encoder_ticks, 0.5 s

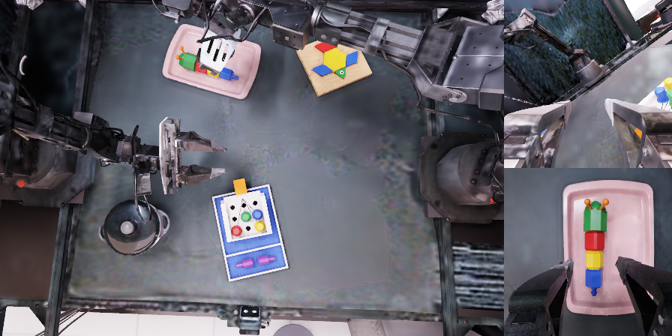R joints -24 36 -27 5 50 -12, 235 111 105, 13 48 -87, 97 -25 1, 44. L joints 5 19 67 9 -89 36, 0 71 126, -9 -99 4, -80 5 -59, 39. Camera -104 4 708, 15 1 -99, 4 -100 0
1775,2463,1737,2110,2620,1917,44,2102,2269,2805,2156,1040,2454,39

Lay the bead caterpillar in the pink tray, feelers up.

1773,2464,1741,2113,2619,1918,43,2102,2269,2805,2156,1040,2454,40
